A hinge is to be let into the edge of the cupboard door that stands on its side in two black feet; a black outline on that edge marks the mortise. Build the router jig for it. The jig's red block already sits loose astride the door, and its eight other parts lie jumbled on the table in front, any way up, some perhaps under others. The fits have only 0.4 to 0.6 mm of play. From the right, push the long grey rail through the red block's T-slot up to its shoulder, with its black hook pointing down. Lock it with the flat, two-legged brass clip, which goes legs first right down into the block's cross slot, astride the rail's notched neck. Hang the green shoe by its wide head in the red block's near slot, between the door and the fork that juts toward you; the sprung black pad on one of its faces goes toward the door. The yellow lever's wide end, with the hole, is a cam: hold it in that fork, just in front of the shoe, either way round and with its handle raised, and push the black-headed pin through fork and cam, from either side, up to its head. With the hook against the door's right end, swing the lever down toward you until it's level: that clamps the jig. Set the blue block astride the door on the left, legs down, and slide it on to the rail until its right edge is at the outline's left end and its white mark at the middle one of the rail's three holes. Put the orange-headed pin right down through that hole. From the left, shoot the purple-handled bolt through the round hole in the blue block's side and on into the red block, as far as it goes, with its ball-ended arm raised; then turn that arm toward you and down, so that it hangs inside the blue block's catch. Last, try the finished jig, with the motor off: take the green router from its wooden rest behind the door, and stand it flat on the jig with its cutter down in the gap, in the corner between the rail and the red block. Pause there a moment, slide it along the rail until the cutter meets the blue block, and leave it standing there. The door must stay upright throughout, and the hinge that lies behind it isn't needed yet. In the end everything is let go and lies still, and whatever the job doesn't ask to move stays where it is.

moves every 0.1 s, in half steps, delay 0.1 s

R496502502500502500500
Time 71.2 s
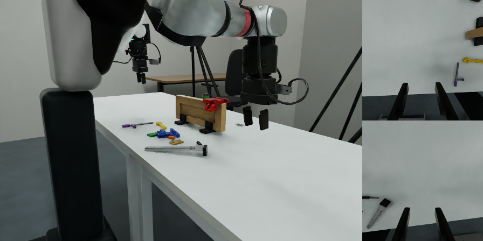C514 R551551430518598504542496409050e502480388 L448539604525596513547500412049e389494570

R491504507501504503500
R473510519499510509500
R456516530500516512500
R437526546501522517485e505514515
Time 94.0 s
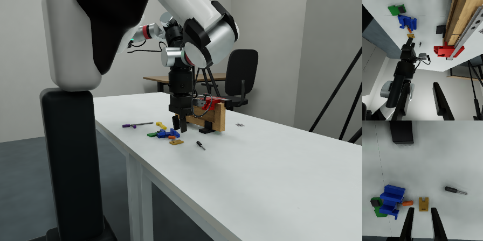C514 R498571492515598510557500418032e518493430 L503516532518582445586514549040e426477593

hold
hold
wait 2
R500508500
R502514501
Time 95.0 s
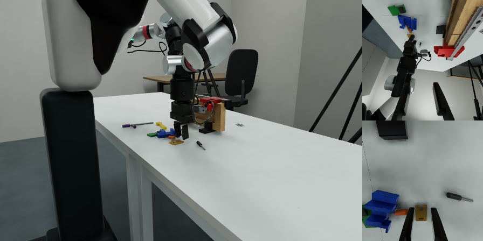C514 R499580491515598510558500418032e517495430 L503516532518582445586514549040e426477593

R498516503
R497512501
R496504502
R496500502
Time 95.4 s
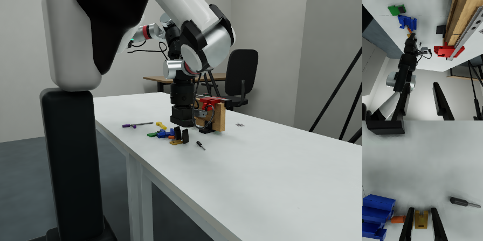C514 R500582491515598510557500418032e516495430 L503516532518582445586514549040e426477593

R498500503499500502485
R498500503499500502485
R498500503500500500490
R499500502500500500491
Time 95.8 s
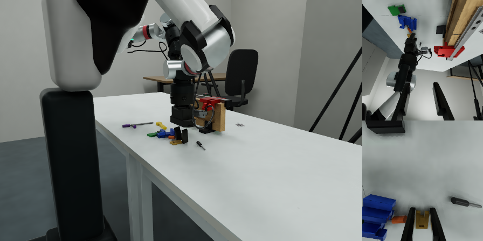C514 R499582491515598510558500418027e516495431 L503516532518582445586514549040e426477593

R497500501500500500491
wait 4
R500494500
R500490500
R502470501
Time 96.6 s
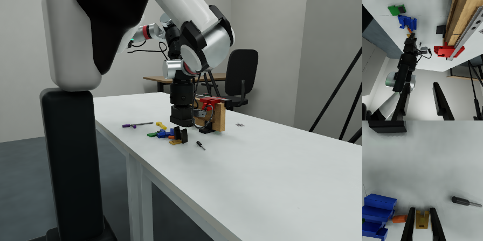C514 R498581491515598510558500418027e516495431 L503516532518582445586514549040e426477593

R504454500
R507460504
R505472503
R504486500
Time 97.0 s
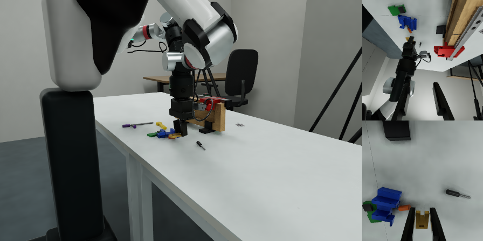C514 R499574491515598510558500418027e518494430 L503516532518582445586514549040e426477593

R503494502
R504498500
R503498502
R503498502
R503498502
hold
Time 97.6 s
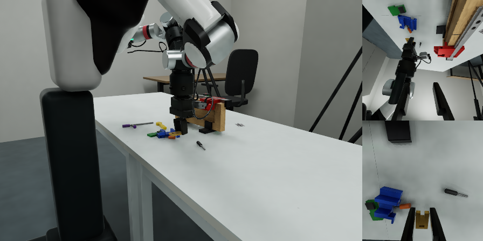C514 R499574491515598510558500418027e518493430 L503516532518582445586514549040e426477593

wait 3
R500496500501502503490 L502502497
R500492500501504505490 L505506491
R501478503502512513490 L514522476
R500466504504520521490 L522534464
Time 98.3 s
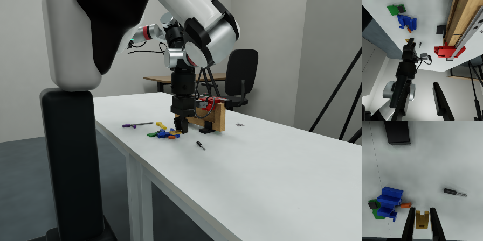C514 R499571492510599510554503416027e519492428 L504519530518582445586514549040e427479592

R505454510505528526490 L522536455
R505448510506534534490 L524536456
R510448515506538536490 L517524468
R511452516504538535490 L510512483
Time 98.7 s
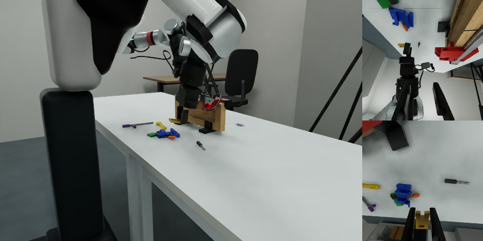C514 R499560494489598514531517406027e521489424 L508526522518582445586514549040e432483588

R510458518504538535490 L506502494
R512464519506538536490
R514470520505540538490
R514474520505540538490
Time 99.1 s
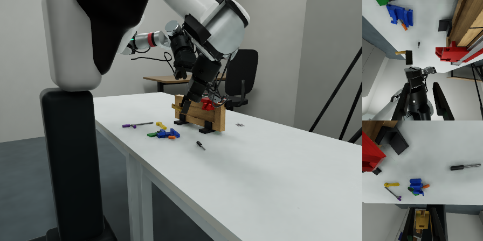C514 R501552498468592524498524403027e521488419 L509526521518582445586514549040e433484587

R514478523506538536490
R513482524504538535490
R511486528505538538490e473524498
R511488528505538538490e469528500
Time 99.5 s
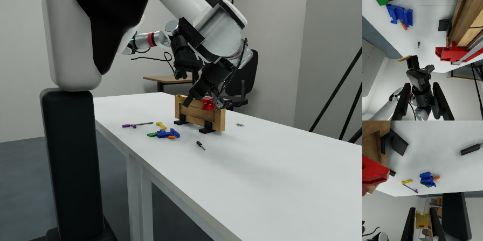C514 R504547504453580539465523409027e518490417 L509526521518582445586514549040e433484587

R511492525505538538490
R512492526505538538490
R512496526504538540490
R512498526504538540490
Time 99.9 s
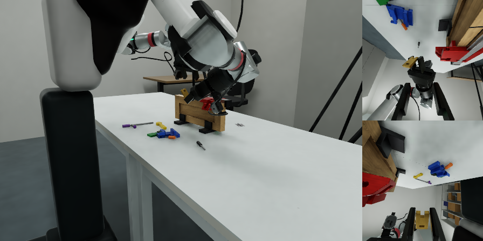C514 R507545509446563555437513424027e512495417 L509526521518582445586514549040e433484587

R512500523505538538490
R510500522506538536490
R507502516505532531490
R506502513503526525490
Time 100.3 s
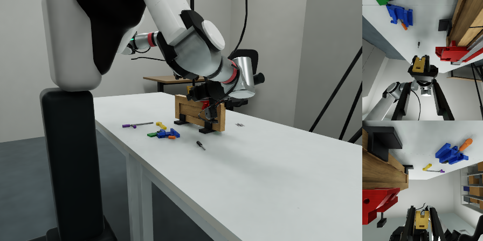C514 R509544514448547571418497443027e505499417 L509526521518582445586514549040e433484587

R504502509501516517490
R500502504499508509490
hold
hold
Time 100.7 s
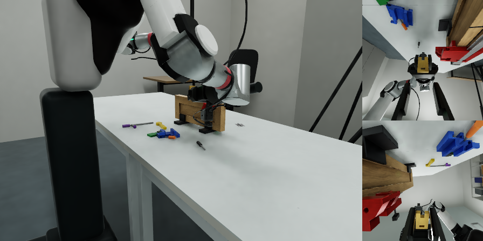C514 R510544515450543575415490449027e502501417 L509526521518582445586514549040e433484587

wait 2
L501506498500498500500
L500510496
L501522487
L505532480498500499500
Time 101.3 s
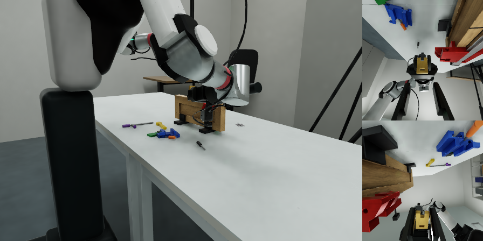C514 R510544515450543576414490449027e502501417 L510528520519582445586514550040e433485586

L503534479
L502530480
L503518488
L501510494
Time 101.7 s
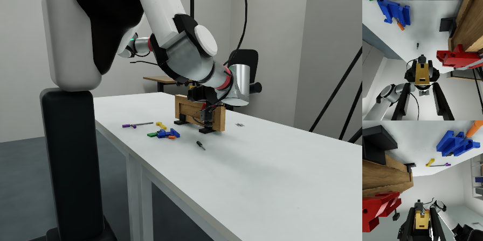C514 R510544515450543576414490449027e502501417 L511533517519581445586514550040e434488583

L500504500
hold
L498502499499500502477
L498502499499500502477
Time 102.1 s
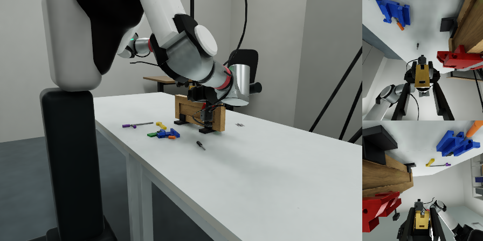C514 R510544515450543576414490449027e502501417 L511534516519581445586514550030e434488583

L500502500500500500487
L500500500500500500491
L500500500500500500491
L500500500500500500491
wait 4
R500500500500500500514
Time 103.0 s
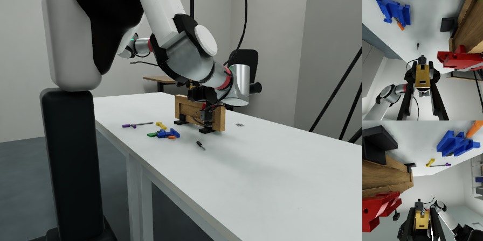C514 R510544515450543576414490450027e502501417 L511534516519581445586514550027e434488583

R500500500500500500511
R500500500500500500507
hold
hold
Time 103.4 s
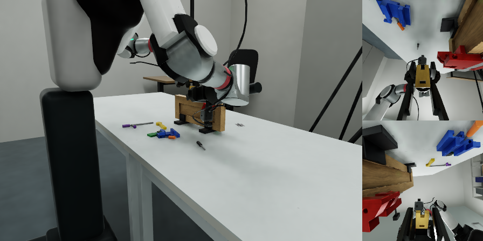C514 R510544515450542576414490449037e502500416 L511534516519581445586514550027e434488583

hold
R502500497
R503498495
R513492482
R522484471499502502500
R538478467498510508500 L503500502
R547476468497518512500 L510500503503498499490
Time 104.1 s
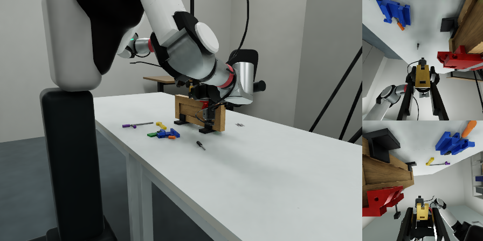C514 R514541511451541577413487452037e502499414 L511534517519581445586514550027e435488582

R556478480497528521500 L533494508509494501490
R560480494494538529500 L551492512515494502490
R560480501495542532500 L578486518521492501490
R559480503495542532500 L594484522525488501490
